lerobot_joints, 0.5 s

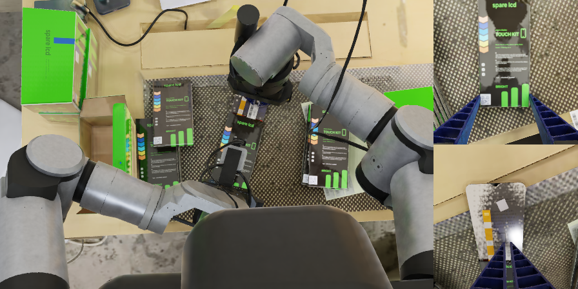R joints -61 -20 54 -59 -57 82 -25, 390 -77 16, -2 1 -100, -33 -94 0, 10. L joints -60 24 -96 -115 24 84 -9, 216 -6 16, 35 -11 -93, -31 -95 0, 78. Camera 133 20 1135, 15 -1 -99, -6 -100 0
{"right_j1.pos": -61.4, "right_j2.pos": -20.3, "right_j3.pos": 54.1, "right_j4.pos": -59.4, "right_j5.pos": -57.1, "right_j6.pos": 81.7, "right_j7.pos": -25.3, "right_grip.pos": 9, "left_j1.pos": -60.2, "left_j2.pos": 23.9, "left_j3.pos": -96.4, "left_j4.pos": -114.8, "left_j5.pos": 23.8, "left_j6.pos": 83.5, "left_j7.pos": -9.2, "left_grip.pos": 75}

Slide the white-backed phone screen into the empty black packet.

{"right_j1.pos": -59.1, "right_j2.pos": -20.4, "right_j3.pos": 53.9, "right_j4.pos": -63.7, "right_j5.pos": -58.7, "right_j6.pos": 84.2, "right_j7.pos": -23.0, "right_grip.pos": 9, "left_j1.pos": -60.2, "left_j2.pos": 23.9, "left_j3.pos": -96.4, "left_j4.pos": -114.8, "left_j5.pos": 23.8, "left_j6.pos": 83.5, "left_j7.pos": -9.2, "left_grip.pos": 58}
